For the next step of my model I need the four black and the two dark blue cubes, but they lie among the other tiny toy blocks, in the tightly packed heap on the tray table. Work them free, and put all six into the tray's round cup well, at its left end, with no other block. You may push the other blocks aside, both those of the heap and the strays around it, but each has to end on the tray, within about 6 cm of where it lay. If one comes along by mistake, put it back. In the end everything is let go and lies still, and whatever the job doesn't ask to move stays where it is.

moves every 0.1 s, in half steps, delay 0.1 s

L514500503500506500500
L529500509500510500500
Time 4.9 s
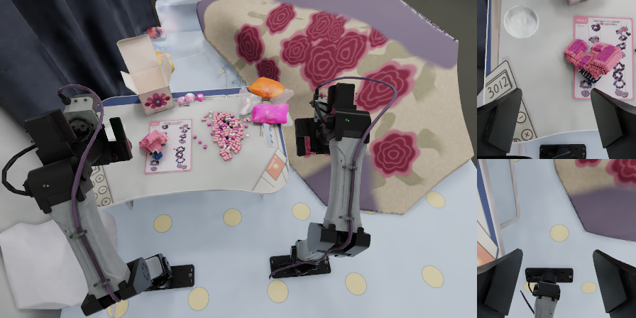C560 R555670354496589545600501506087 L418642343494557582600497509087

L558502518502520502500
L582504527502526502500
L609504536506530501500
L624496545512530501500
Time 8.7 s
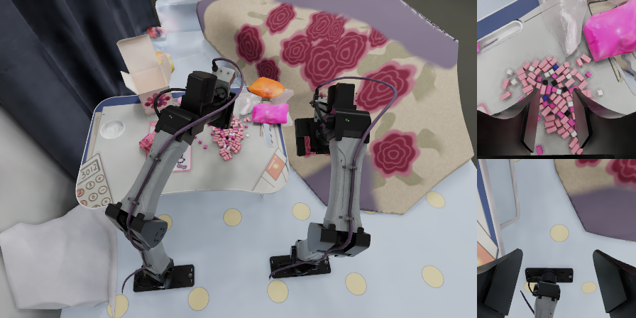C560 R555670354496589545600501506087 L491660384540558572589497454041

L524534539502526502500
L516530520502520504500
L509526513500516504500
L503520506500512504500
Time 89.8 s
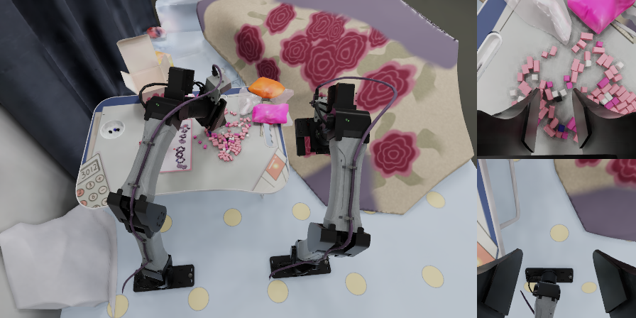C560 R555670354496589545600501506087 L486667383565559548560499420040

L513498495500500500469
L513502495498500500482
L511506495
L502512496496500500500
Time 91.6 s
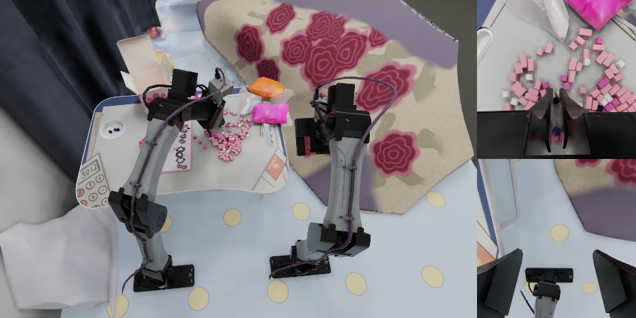C560 R555670354496589545600501506087 L487670383564561546560498420008

L500514496494500499532
L498514496494498499519
L498514496
L498514496
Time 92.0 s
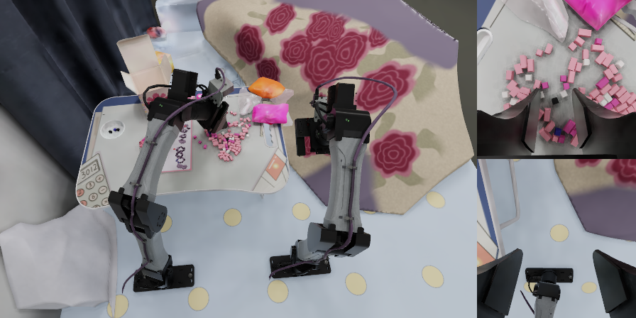C560 R555670354496589545600501506087 L487670383564561546559498420040

L498514496
L498500496498500500500
L500486498502500498500
L500478500
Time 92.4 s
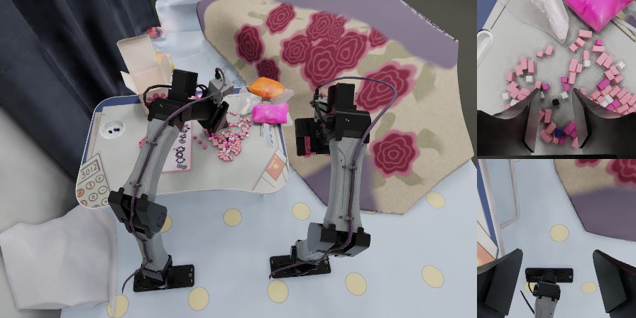C560 R555670354496589545600501506087 L488670383565561546559498419040

L502472500506500499500
L502472500506500499500
L502472500506500497500
L500472502506498497500
L500472502506500499500
L500472502506500499500
L500472502506500497500
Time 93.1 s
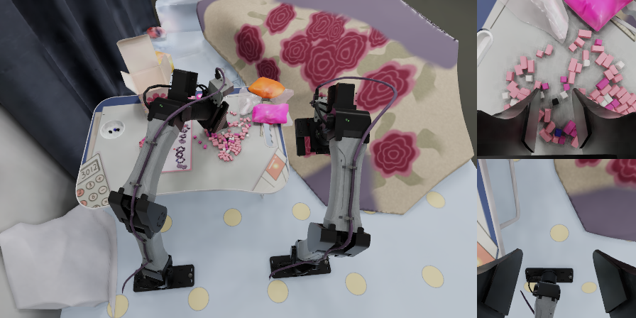C560 R555670354496589545600501506087 L487669383565561546559498420040

L502474504508500497500
L504478504508500497500
L504478504506500497500
L501480506506500499500
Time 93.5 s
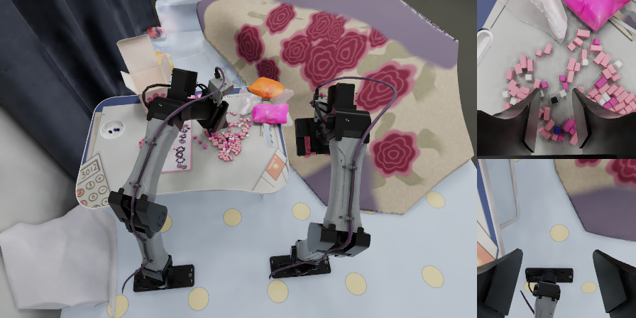C560 R555670354496589545600501506087 L487668382565561546559498420040

L502484504
hold
L500510500
L500510502
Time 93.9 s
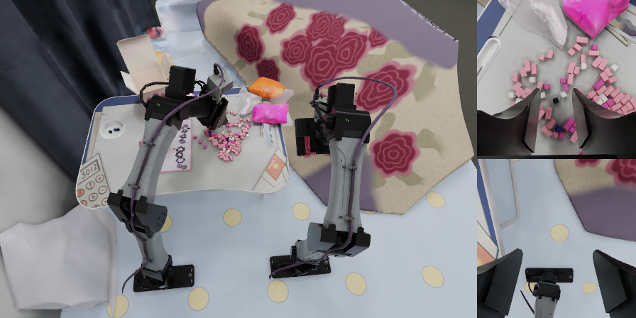C560 R555670354496589545600501506087 L488665383565559548559500420040

L500510502
L500510500
L500508500
L498506500
L498506500
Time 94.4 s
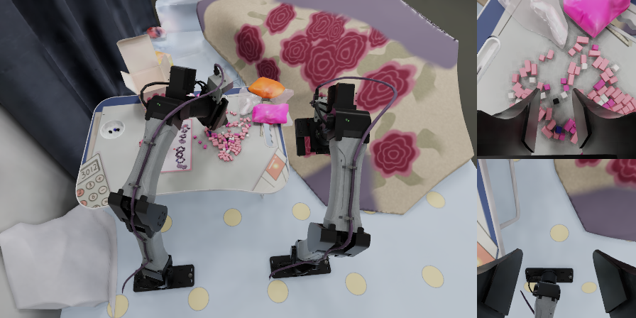C560 R555670354496589545600501506087 L488665383565559548559499420040

L498506500
L500506498
L489506493498500504479
L479508488497500508479
L479506488497500508487
L485508488497500508500
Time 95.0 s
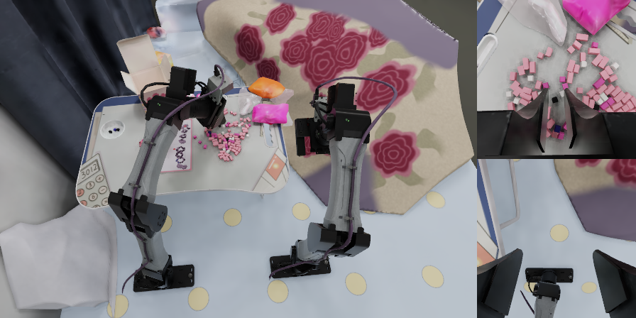C560 R555670354496589545600501506087 L487667382565560546559498419019

L487512493497500506500
L488514495497500506500
L490518495495500506500
L492514497
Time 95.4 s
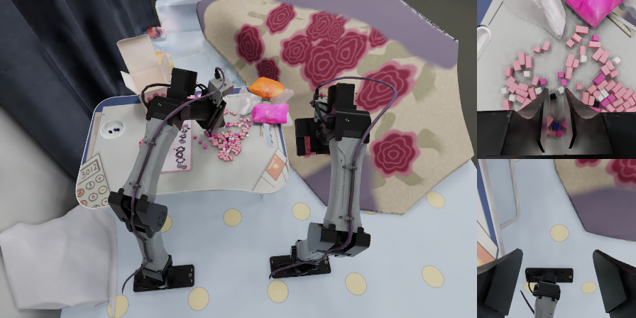C560 R555670354496589545600501506087 L487669381564563545559497419019

L494512497
L494516497498500504500
L494514497498500504500
L494506499
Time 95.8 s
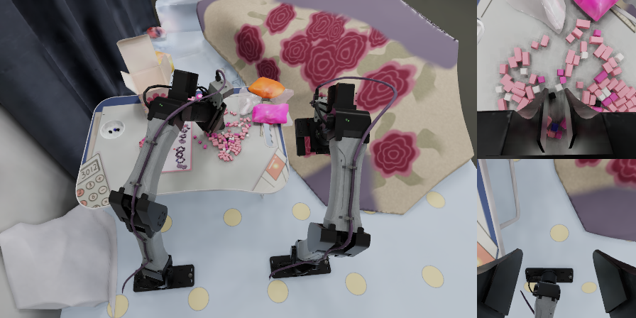C560 R555670354496589545600501506087 L486671381563565543559496419019

L494504499
L494504499
L494504499
L494504499
L494504499
L494504499
L496504500
L496504500
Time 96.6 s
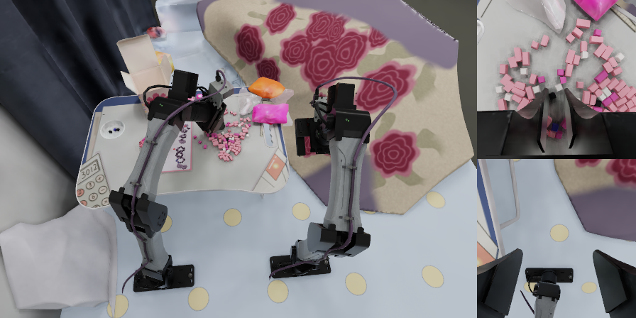C560 R555670354496589545600501506087 L486671381563565543559496419019

L496504500
L496504500
L496504498
L496504498
L496504498498498500488
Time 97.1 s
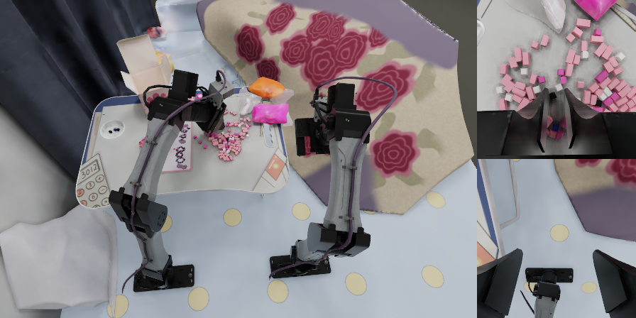C560 R555670354496589545600501506087 L486671381563565543559497419019

L496504498498498500488
L498504496498498500494
L503504492
L503504492
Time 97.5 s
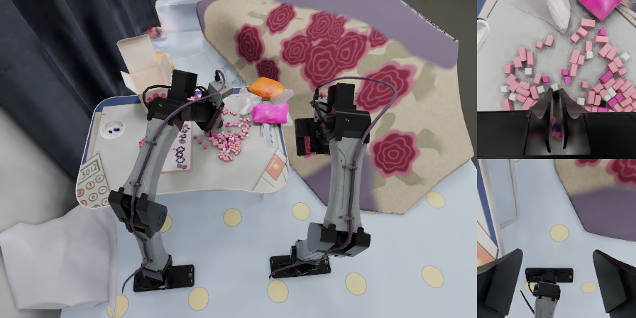C560 R555670354496589545600501506087 L486671382563564544559498419008

L503502492
L502490496500500500500
L502476500504500498500
L502460502510500497500
L502444504515500496500
L505428509521500494500
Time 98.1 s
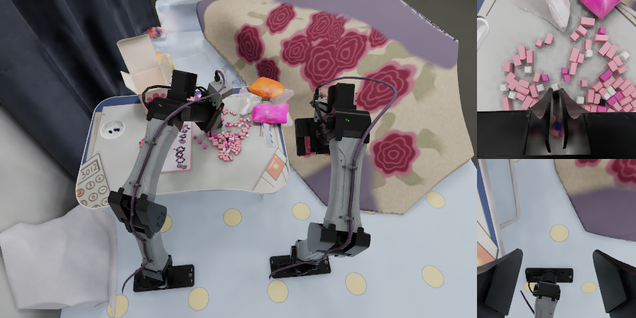C560 R555670354496589545600501506087 L485671381562565544560498420008

L507410513527500491500
L499402514528498487500
L485402512526494483500
L461398508522486480500
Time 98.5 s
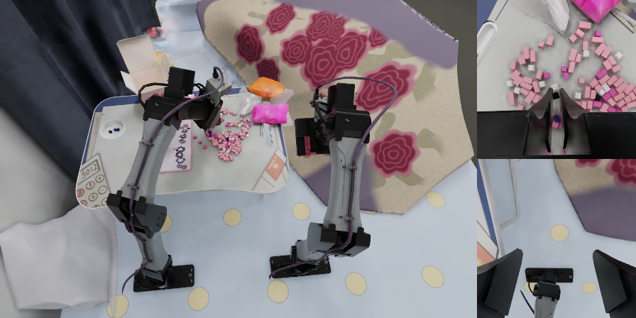C560 R555670354496589545600501506087 L484667381562563547560500420008

L435390503523478476500
L432382497525476476500
L439380487526478479500
L461396486526486481500
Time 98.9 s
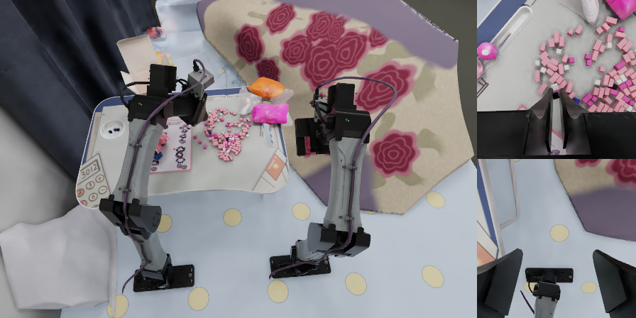C560 R555670354496589545600501506087 L473661383557560556571498430008

L475416491522490484500
L490434499519496488500
L500438502519500490500
L506440501521502490500
